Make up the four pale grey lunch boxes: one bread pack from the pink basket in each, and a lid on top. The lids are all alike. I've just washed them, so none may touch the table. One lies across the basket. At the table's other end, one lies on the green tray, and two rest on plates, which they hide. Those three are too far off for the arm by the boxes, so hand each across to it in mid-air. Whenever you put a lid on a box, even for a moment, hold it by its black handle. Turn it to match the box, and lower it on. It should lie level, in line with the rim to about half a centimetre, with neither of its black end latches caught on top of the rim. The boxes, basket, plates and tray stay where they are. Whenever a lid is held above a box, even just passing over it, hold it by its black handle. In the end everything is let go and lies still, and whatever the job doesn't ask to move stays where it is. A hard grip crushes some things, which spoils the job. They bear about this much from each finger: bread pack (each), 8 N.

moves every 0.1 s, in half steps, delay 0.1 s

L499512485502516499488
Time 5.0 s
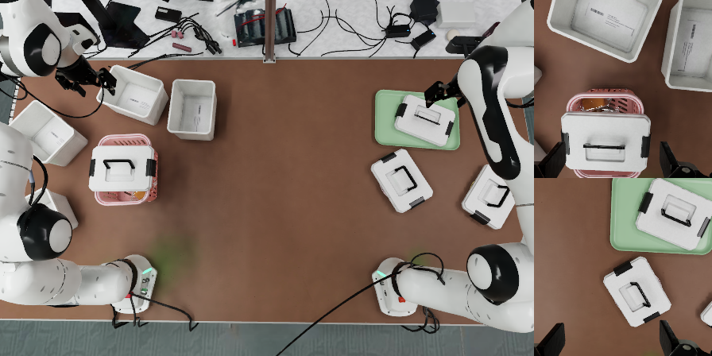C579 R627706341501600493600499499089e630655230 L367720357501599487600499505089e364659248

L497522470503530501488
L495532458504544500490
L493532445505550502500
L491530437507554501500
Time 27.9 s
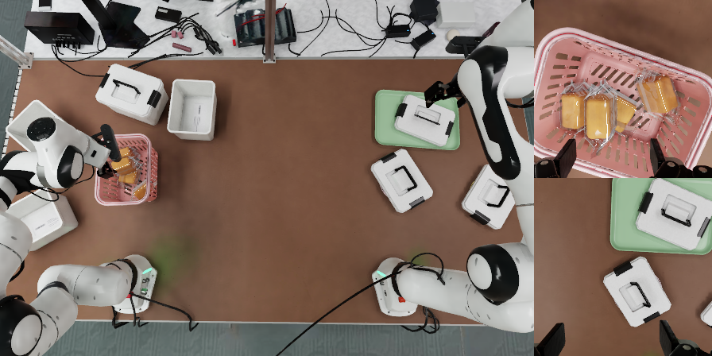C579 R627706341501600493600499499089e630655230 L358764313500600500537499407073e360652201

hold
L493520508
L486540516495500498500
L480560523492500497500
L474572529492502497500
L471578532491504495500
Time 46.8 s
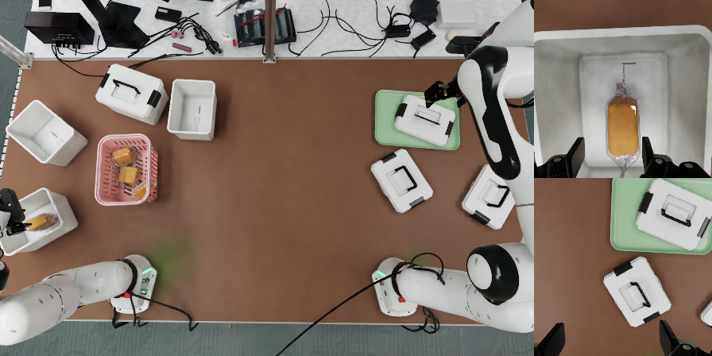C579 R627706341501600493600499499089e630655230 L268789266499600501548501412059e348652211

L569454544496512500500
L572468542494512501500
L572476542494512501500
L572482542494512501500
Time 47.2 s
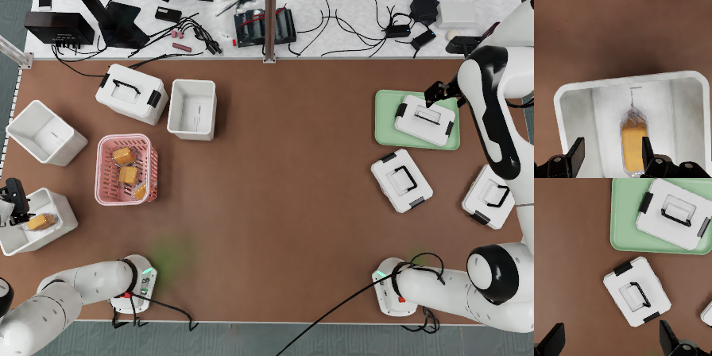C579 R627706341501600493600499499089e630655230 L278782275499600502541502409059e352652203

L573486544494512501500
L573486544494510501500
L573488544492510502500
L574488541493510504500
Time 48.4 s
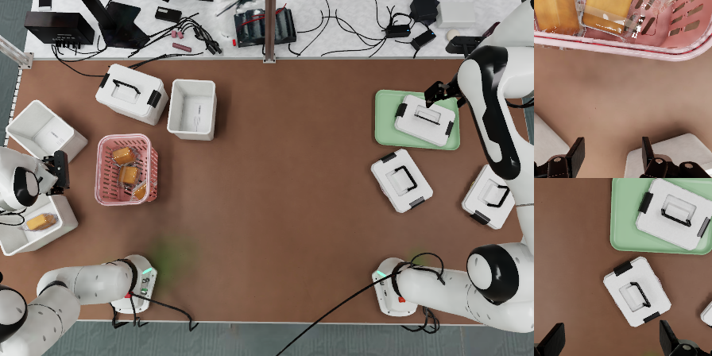C579 R627706341501600493600499499089e630655230 L311777300495600501517502401059e355652202

L586488524494512501500
L589486523494512501500
L591486522494514501500
L591488517494514501500
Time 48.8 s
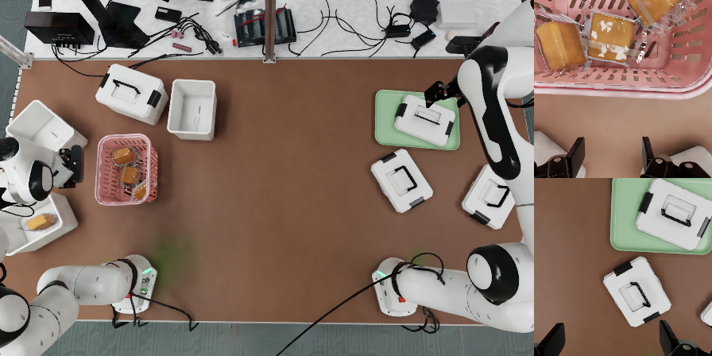C579 R627706341501600493600499499089e630655230 L324775306494600502507502400059e355652202

L592488515495514503500
L591488508495514503500
L594490505495514503500
L589496500494512501500
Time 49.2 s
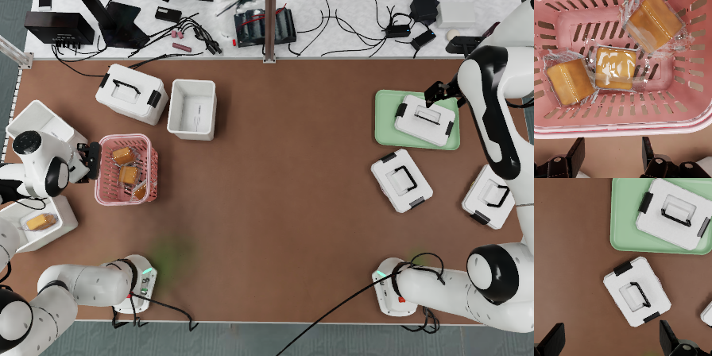C579 R627706341501600493600499499089e630655230 L338774310492600502497502400059e356652203

L579502497494510501500
L566506494494508501500
L542506490496502500500
L534506492496500500500
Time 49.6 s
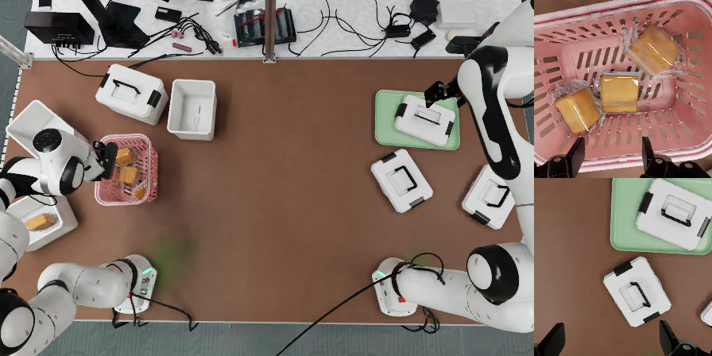C579 R627706341501600493600499499089e630655230 L348773312492600503489502401059e357652203

L530508492
L530508494496500500500
L530508497
L528510497
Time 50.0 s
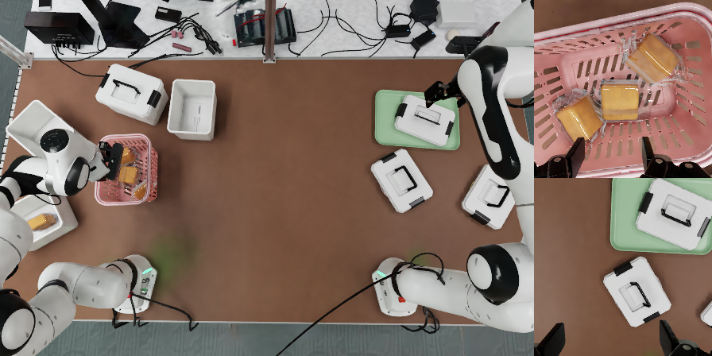C579 R627706341501600493600499499089e630655230 L353774312492600503486501401059e357652203

L526510498
L524512499496498500500
L524512499
L517512498
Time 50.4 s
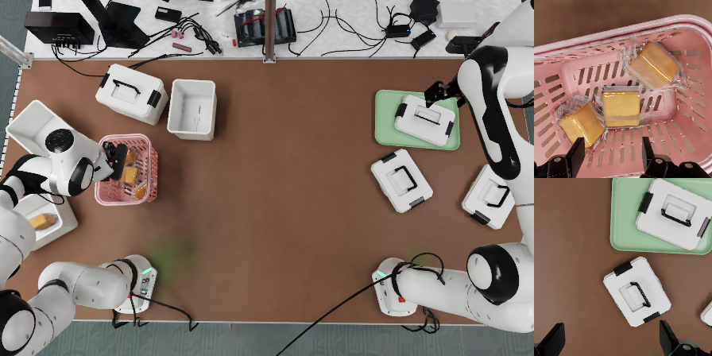C579 R627706341501600493600499499089e630655230 L356774312492600503485501401059e357652203

L513512498
L508512498
L506512499
L506512499
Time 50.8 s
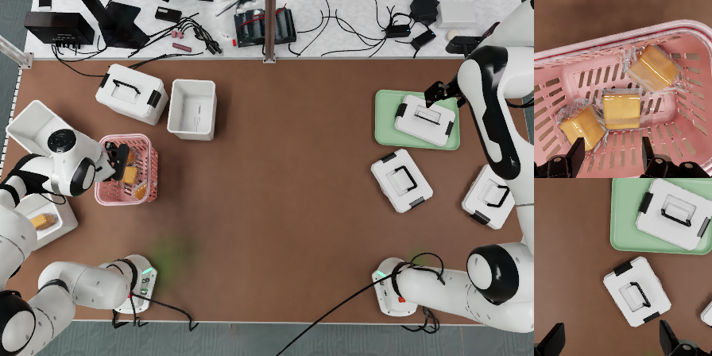C579 R627706341501600493600499499089e630655230 L357774312492600503484501401059e357652204

L504510500
L503506501
hold
L498498505
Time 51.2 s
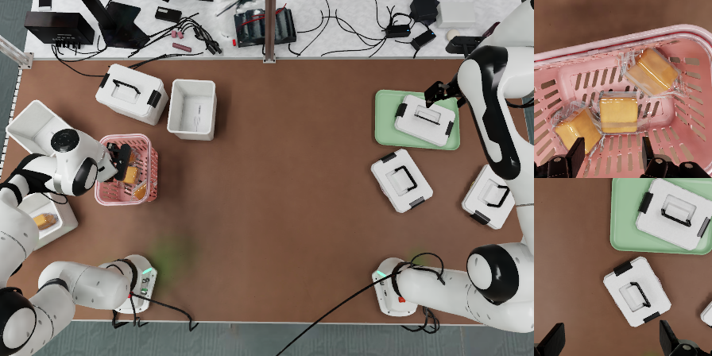C579 R627706341501600493600499499089e630655230 L358776311492600501486500401059e357651205

L498496505
L498496505
L499496503
hold
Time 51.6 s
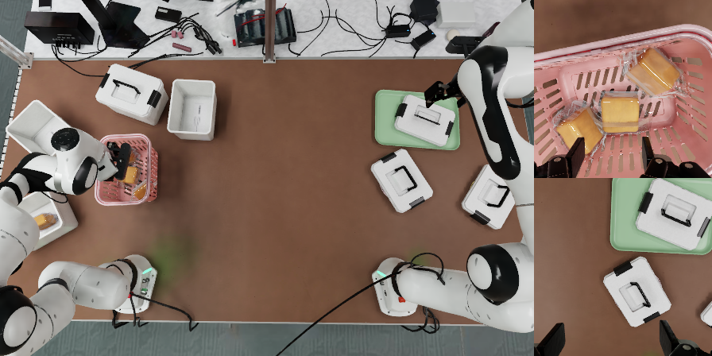C579 R627706341501600493600499499089e630655230 L358776312492600501486500401059e358651206

hold
L500500496
L500500496
L500500496
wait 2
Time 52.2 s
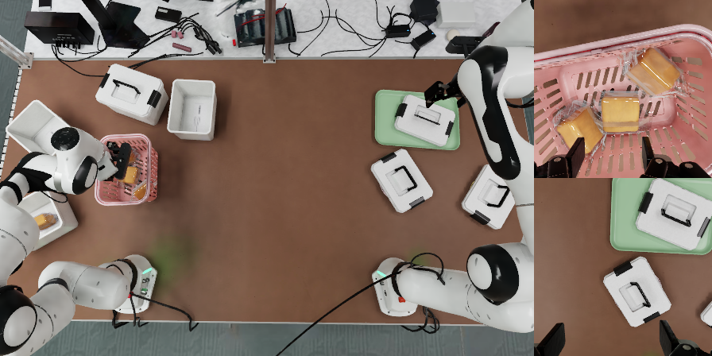C579 R627706341501600493600499499089e630655230 L358775312491600501486500401059e358651206

hold
hold
L494524501500502500528
L489548501500502500528
L484576504500502500525
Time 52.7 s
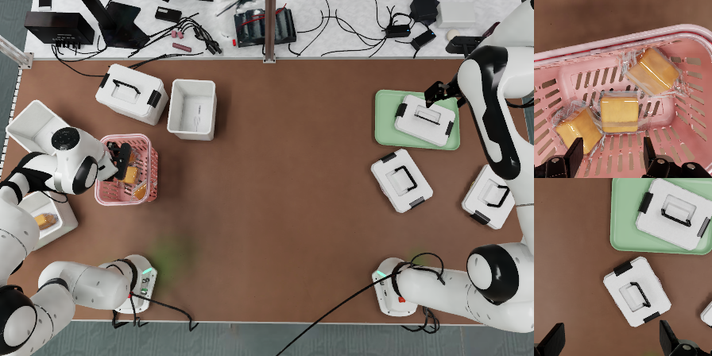C579 R627706341501600493600499499089e630655230 L358776311491600500486499401066e358651207

L480596505503502501516
L478606504503502501507
L475608503
L475606503
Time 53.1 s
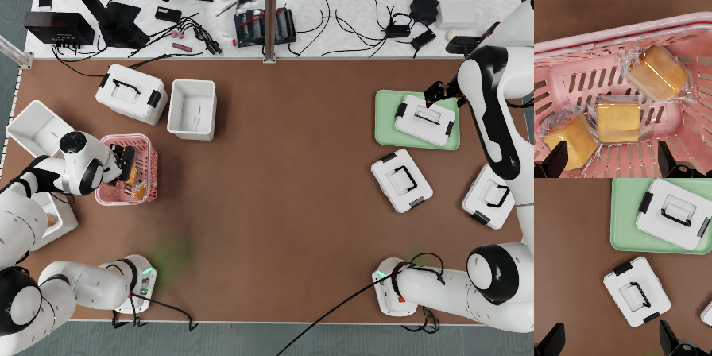C579 R627706341501600493600499499089e630655230 L357788312492600500487499401086e359651216

L476604505
L479574503
L481570503
L482562504
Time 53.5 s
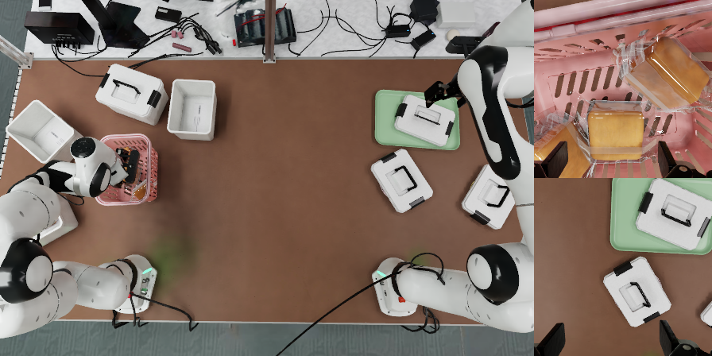C579 R627706341501600493600499499089e630655230 L355800312492600499488498401086e361652227

L482558504
L484544504
L484540504
L485534505
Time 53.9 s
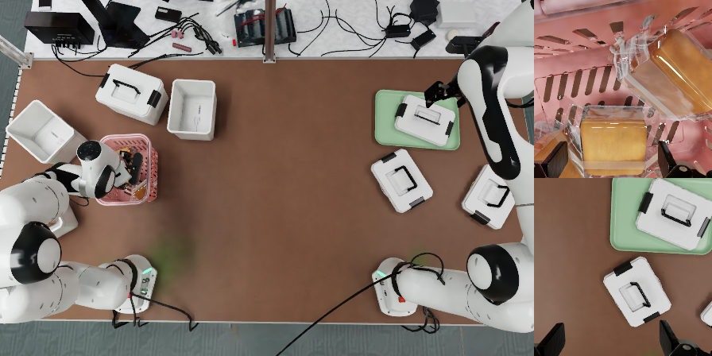C579 R627706341501600493600499499089e630655230 L354809312491600499487498401086e363654236

L486530507
L486528507
L487526506
L487524506
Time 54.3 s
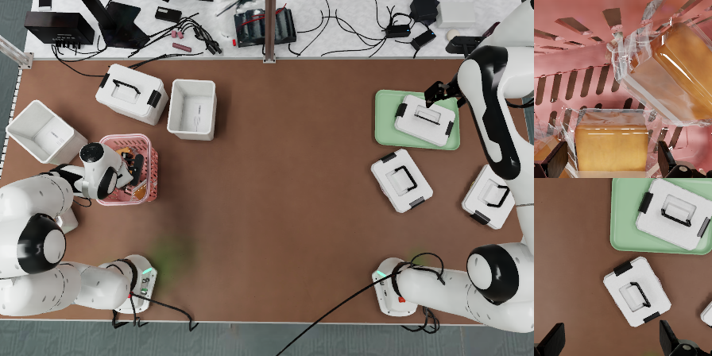C579 R627706341501600493600499499089e630655230 L354813312491600499487498401086e364656241

L488524508
L488524508
L490518507
L492512506
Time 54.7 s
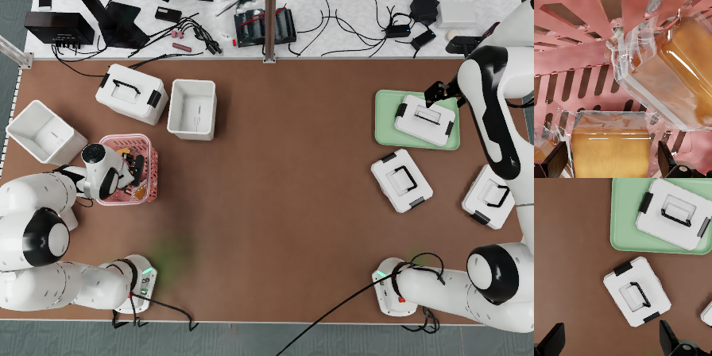C579 R627706341501600493600499499089e630655230 L353816312491600499488498401086e364657244

L492506506
L492502506504504498500
L494502505504504498500
L495502503
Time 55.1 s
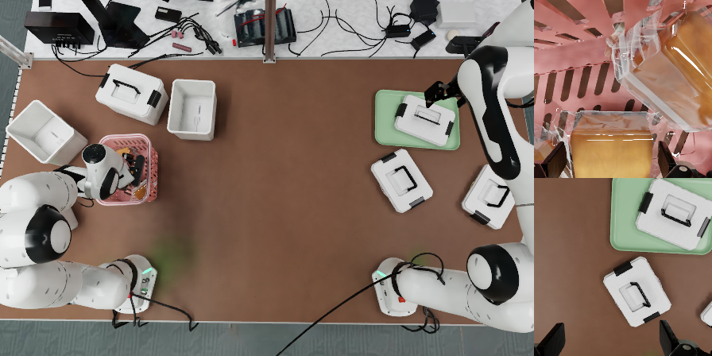C579 R627706341501600493600499499089e630655230 L353817312491600500487498401086e365658245

hold
hold
L503502496
L503500496
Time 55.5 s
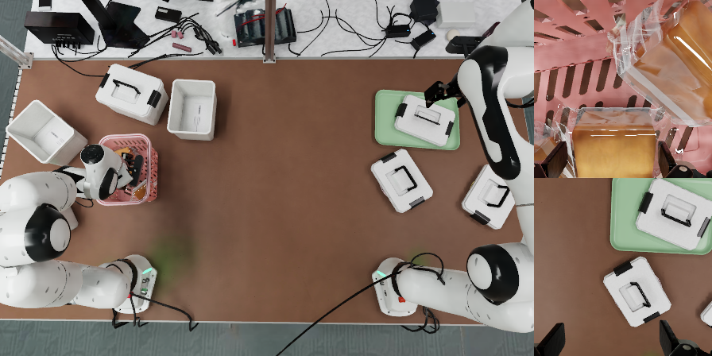C579 R627706341501600493600499499089e630655230 L352817313491600501486499401086e364658246

hold
hold
hold
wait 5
L500498500500500500481
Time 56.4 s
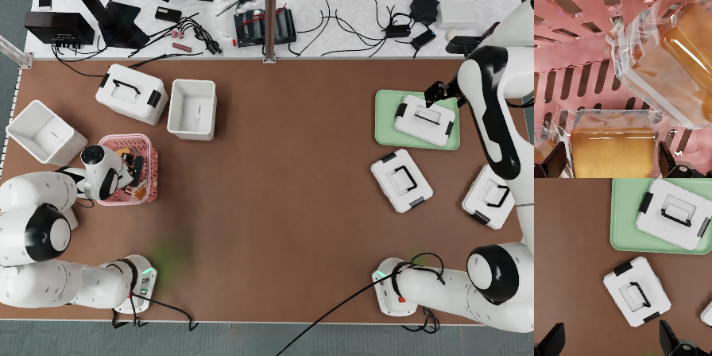C579 R627706341501600493600499499089e630655230 L352817312491600500486499401086e364658246

L500496500500500500481
L500498500500500500484
L500498500500500500494
hold
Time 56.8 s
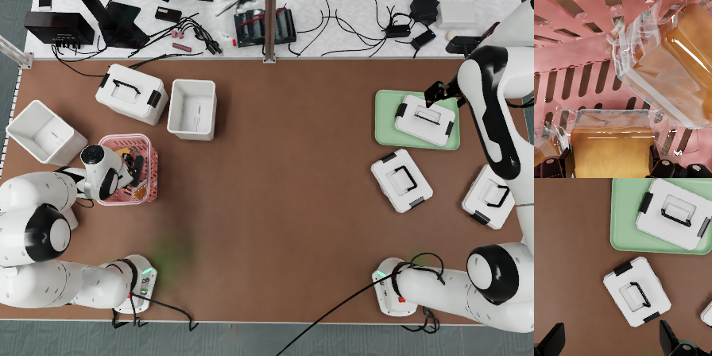C579 R627706341501600493600499499089e630655230 L352817313491600501486499401067e364658245

hold
L502482499
L502466499
L505440497
L506418495
L508400494
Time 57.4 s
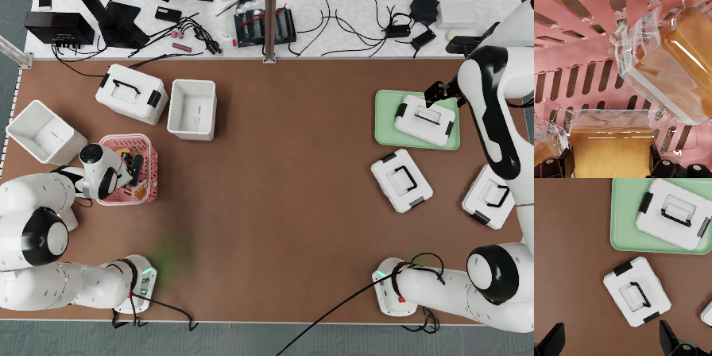C579 R627706341501600493600499499089e630655230 L352814313491600501486500401068e364657242

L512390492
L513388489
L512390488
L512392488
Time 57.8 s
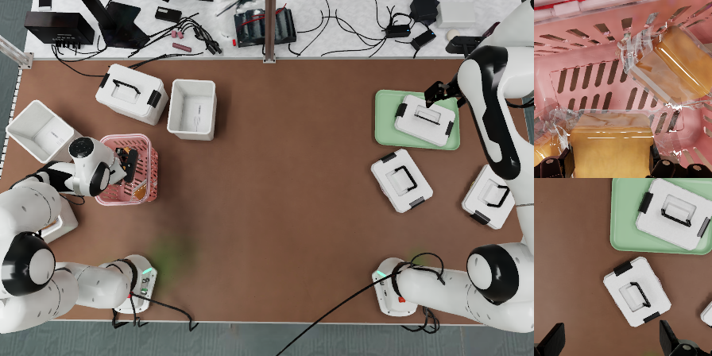C579 R627706341501600493600499499089e630655230 L353800314492600501487500401068e361653228

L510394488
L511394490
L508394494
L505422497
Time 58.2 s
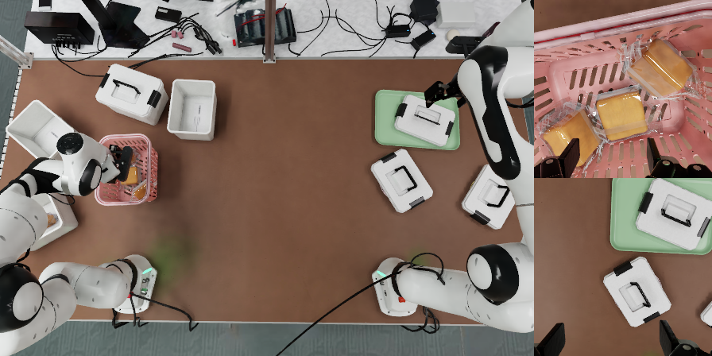C579 R627706341501600493600499499089e630655230 L355785312493600501487500401068e359651214

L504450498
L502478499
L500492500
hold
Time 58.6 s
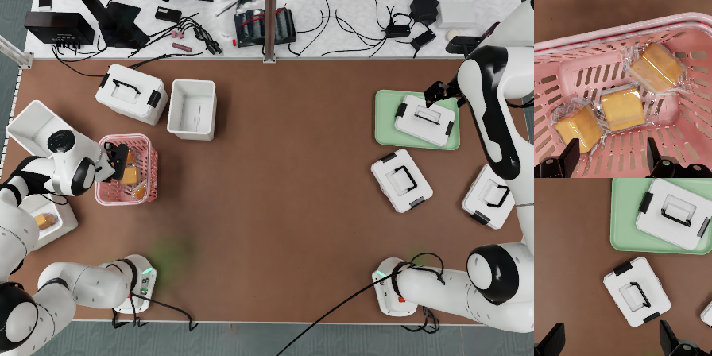C579 R627706341501600493600499499089e630655230 L356778312493600502487501401068e358651207

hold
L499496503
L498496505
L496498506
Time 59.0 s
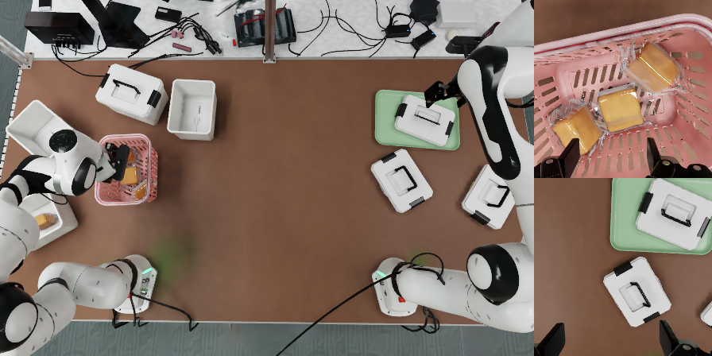C579 R627706341501600493600499499089e630655230 L356778311492600501485500401068e358651207

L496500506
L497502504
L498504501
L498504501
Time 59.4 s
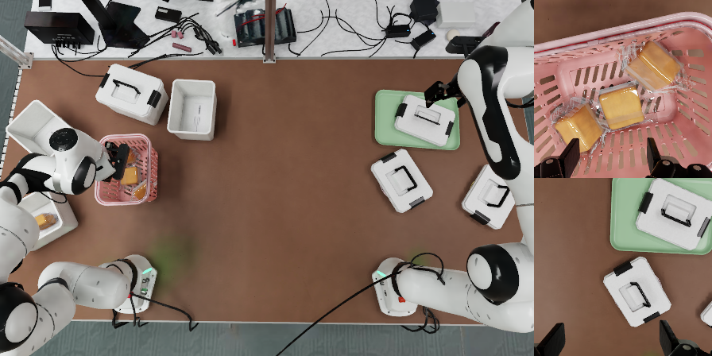C579 R627706341501600493600499499089e630655230 L356777312491600501485499401068e358651207

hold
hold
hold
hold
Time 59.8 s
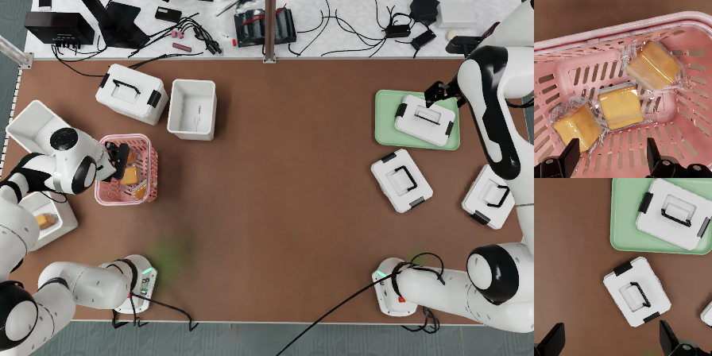C579 R627706341501600493600499499089e630655230 L356777312491600500486499401068e358651207

hold
hold
L500524500502490499514
L500548500502478499514
L500574500502468499512
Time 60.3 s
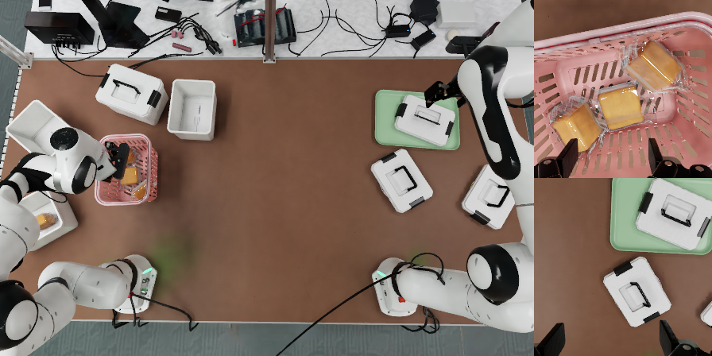C579 R627706341501600493600499499089e630655230 L355778312491600500489499401075e358651209

L501594497500462500500
L498604496500464500500
L496604497500466500500
L492604497502476499500
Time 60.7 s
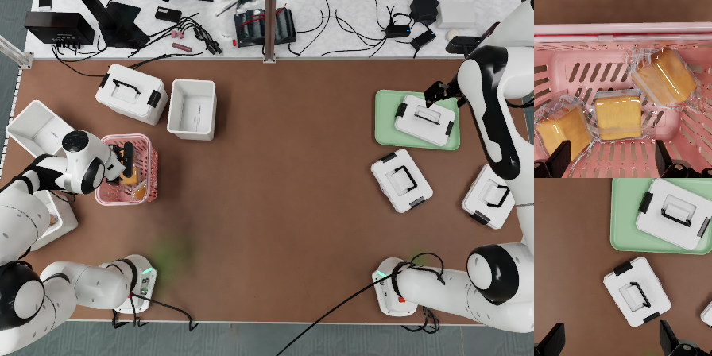C579 R627706341501600493600499499089e630655230 L356790312491600498506499400082e360651218

L490600498502486499500
L489594496504492498500
L489584496
L489570496
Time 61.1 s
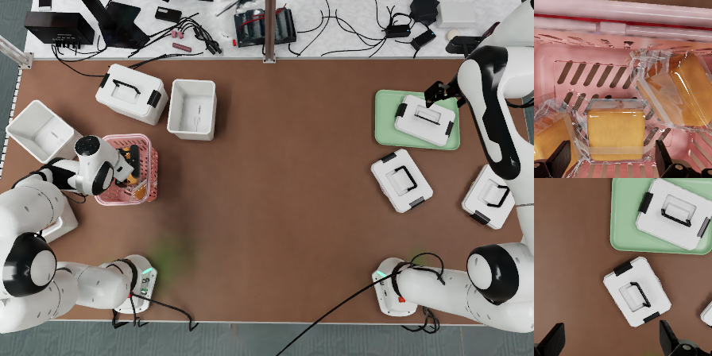C579 R627706341501600493600499499089e630655230 L355802312490599497513498401082e362653230

L491546495
L492536497
L493530499
L491526500
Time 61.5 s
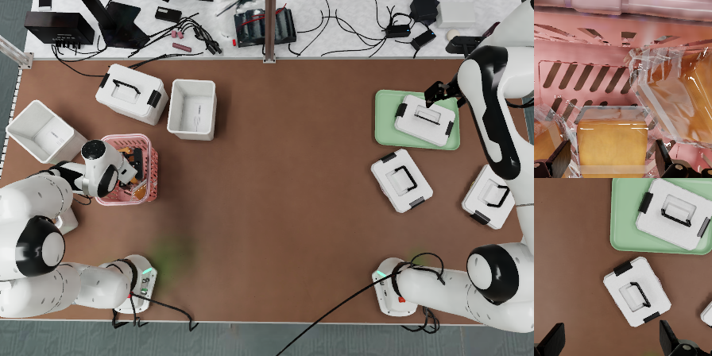C579 R627706341501600493600499499089e630655230 L355811311490599497513498401082e364656239

L491526500
L491524500
L494524501
L494522501
